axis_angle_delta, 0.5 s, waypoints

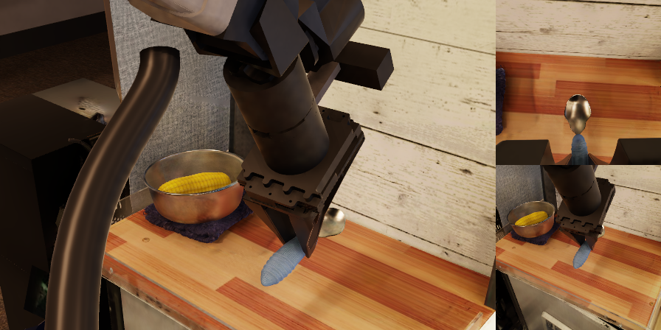R 353 3 64, 51 4 -86, 8 -100 0, 16. Camera -67 -306 408, 67 59 -45, 66 -75 0

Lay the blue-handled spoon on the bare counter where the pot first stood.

position: 1.7 0.0 -3.4; rotation: 0.01 1.00 0.03 2.3; gripper: 0.0
